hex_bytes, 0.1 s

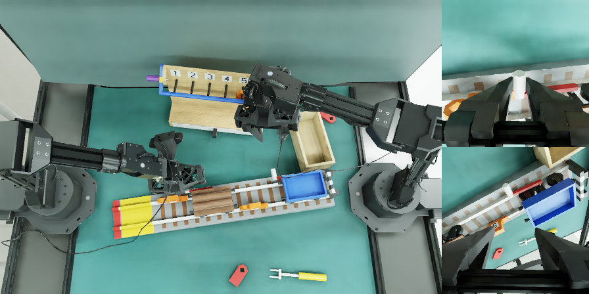R 141 829 316, 28 92 -28, 91 -35 -22, 46. L -85 984 227, 24 97 4, 96 -24 14, 13. Camera 1035, 1 94 33, 100 -1 0

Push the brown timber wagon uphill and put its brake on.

80080080080080080055E7FE7F382976F8007FEFFF
